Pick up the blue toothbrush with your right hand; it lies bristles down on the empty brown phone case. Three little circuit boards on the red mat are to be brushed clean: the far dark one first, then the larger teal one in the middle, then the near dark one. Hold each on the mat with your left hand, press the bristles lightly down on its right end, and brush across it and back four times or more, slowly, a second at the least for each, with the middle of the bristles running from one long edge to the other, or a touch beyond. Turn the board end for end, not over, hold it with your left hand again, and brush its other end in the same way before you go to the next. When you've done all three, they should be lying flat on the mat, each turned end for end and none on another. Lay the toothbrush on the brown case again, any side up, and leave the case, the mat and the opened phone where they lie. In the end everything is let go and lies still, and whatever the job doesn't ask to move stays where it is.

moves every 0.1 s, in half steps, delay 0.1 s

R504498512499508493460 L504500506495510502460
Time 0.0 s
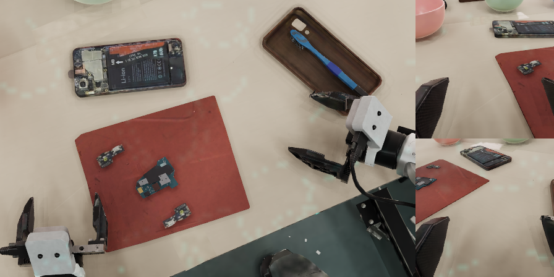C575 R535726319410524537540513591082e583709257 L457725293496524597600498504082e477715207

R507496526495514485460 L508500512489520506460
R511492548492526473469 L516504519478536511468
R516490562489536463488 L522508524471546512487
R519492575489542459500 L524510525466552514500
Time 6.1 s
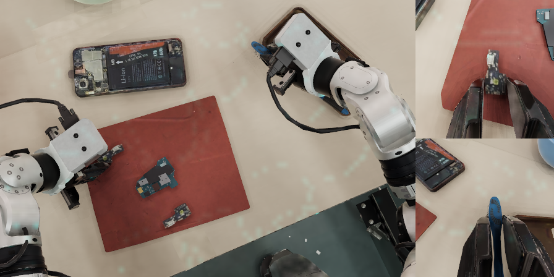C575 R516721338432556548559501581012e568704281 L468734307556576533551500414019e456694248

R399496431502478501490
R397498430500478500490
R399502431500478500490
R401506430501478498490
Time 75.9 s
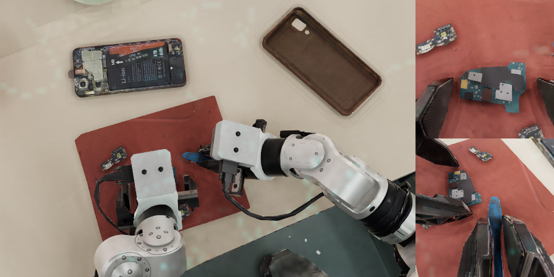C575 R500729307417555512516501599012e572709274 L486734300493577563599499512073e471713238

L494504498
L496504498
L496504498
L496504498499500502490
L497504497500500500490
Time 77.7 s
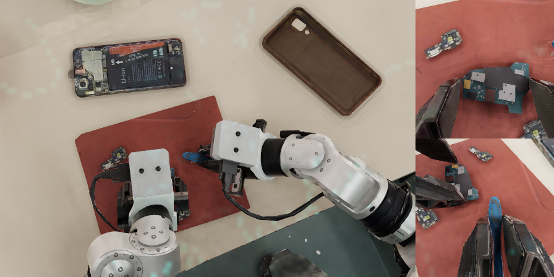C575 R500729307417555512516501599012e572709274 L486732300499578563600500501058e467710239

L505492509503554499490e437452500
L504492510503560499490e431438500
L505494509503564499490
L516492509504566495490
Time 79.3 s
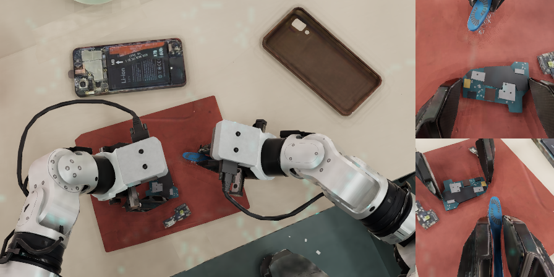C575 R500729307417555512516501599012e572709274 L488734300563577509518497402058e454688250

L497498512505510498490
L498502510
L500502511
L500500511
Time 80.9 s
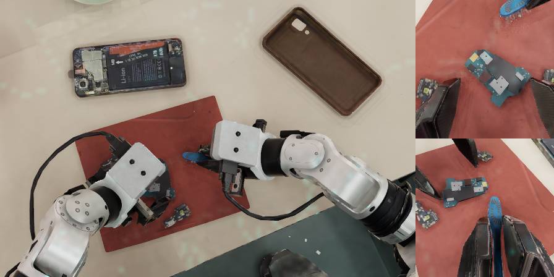C575 R500729307417555512516501599012e572709274 L487732298538578549582497442060e455696239

L497470497506410500500
L484470496505408504500
L490482492503420503500
L487494490501428503500e542530493
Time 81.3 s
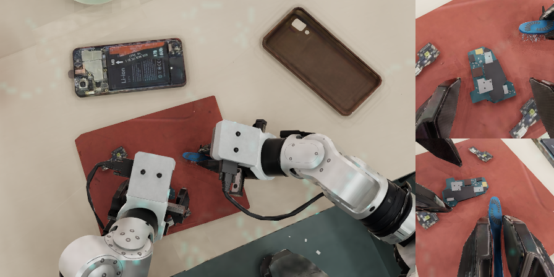C575 R500729307417555512516501599012e572709274 L487730298510577563599499486060e465709239

L496504494502446501500e517514490
L510508496503462499500
L506504500503480499500
L503496503503490499500
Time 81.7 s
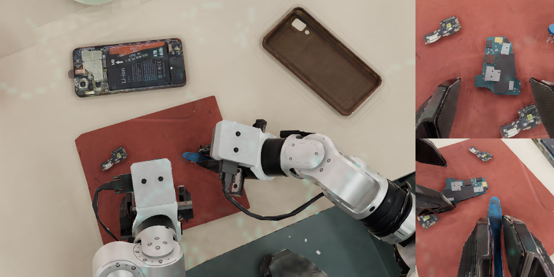C575 R500729307417555512516501599012e572709274 L487732296492578562599500513060e470713237

L500494504
L503494503
L505494504
L503494503
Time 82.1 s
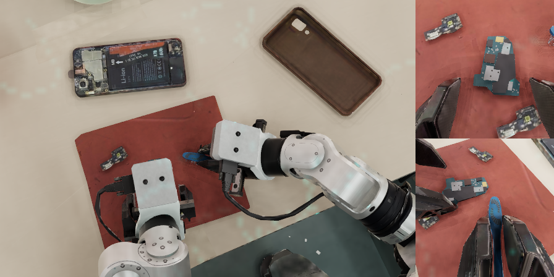C575 R500729307417555512516501599012e572709274 L487732296491577563599500514060e471713237

L503494503
L503496503
L502496501
hold
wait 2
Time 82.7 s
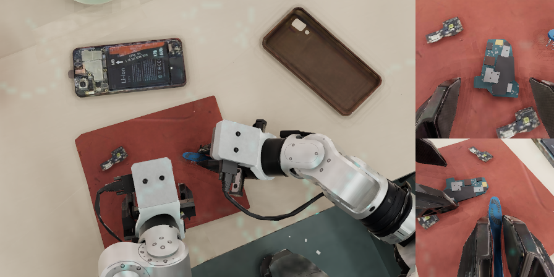C575 R500729307417555512516501599012e572709274 L487731297491577563599500514060e471713237

L501508498500506500500
L500516496500510500500
L497520497499508502500
L492520499
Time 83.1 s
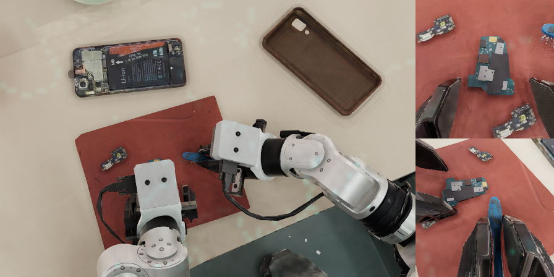C575 R500729307417555512516501599012e572709274 L488733296495577564600499510060e471714236

L494514500
L494512498
L495508496
L494506498
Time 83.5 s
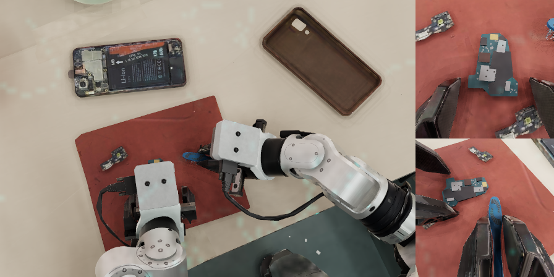C575 R500729307417555512516501599012e572709274 L488734297495577564600499509060e471714235

L495506496
L495506496
L495504496
L495504496
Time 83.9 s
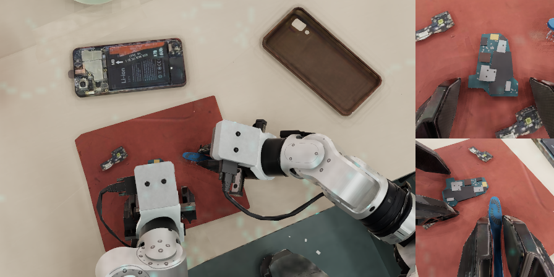C575 R500729307417555512516501599012e572709274 L488734297495577564600499509060e471714235

L497504497
L497504497
L497504497
L499504497500498500489
L498504499500498500489
L501504498498500499486
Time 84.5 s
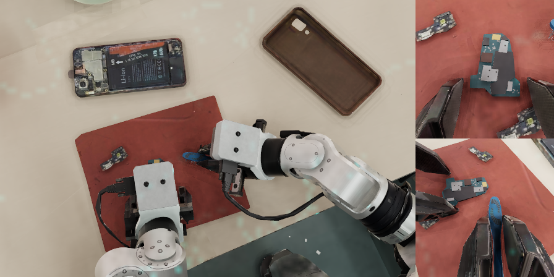C575 R500729307417555512516501599012e572709274 L487734297493576564599499511049e471714235

L501504498498502499491
L503504499498502499485
L501502498498500499487
L501502498498500499489
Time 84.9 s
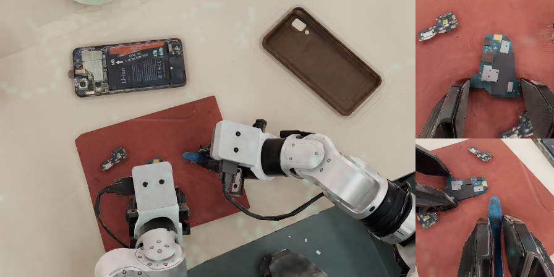C575 R500729307417555512516501599012e572709274 L487734297493576564599499511043e471714235

L503502499498502499489
L503502499498502499489
L503490499
L503478499
L503474499501510498490
L504472506503520497490
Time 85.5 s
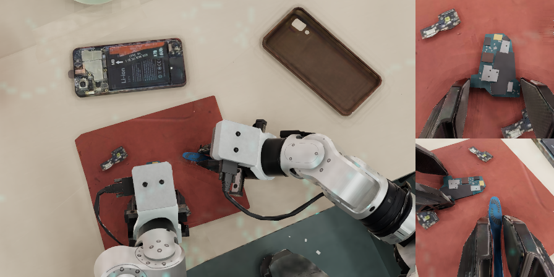C575 R500729307417555512516501599012e572709274 L486733295494578562600501507043e468712236

L501476509505538498490
L501480509504552495490e438456498
L493486508503560497490e428442492
L492486510505566498490
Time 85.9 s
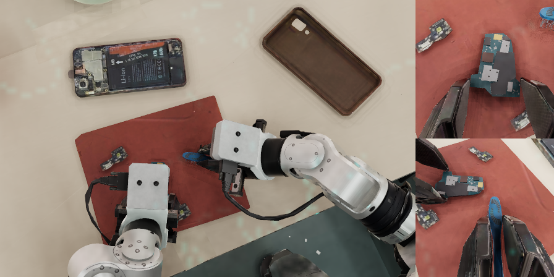C575 R500729307417555512516501599012e572709274 L484732295515579559597499476043e459704235

L499488513506570496490
L496486516508572497490
L499488519508568497490
L500492517508564497490
